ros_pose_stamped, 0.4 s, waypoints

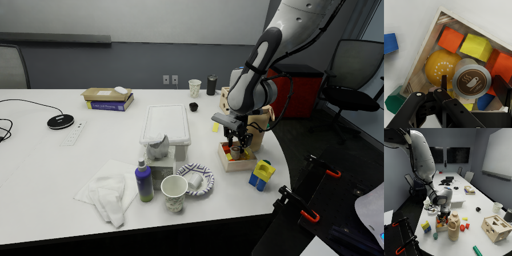R 469 -86 64, -15 5 -99, 98 -14 -16, 63. Camera 178 515 605, 56 -60 -57, -71 -71 4
pose: {position: {x: 0.4688, y: -0.0857, z: 0.0642}, orientation: {x: -0.752, y: -0.654, z: 0.042, w: 0.068}}
gripper: {position: 0.0628}

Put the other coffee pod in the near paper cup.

pose: {position: {x: 0.4685, y: -0.0856, z: 0.0620}, orientation: {x: -0.753, y: -0.653, z: 0.047, w: 0.069}}
gripper: {position: 0.0621}
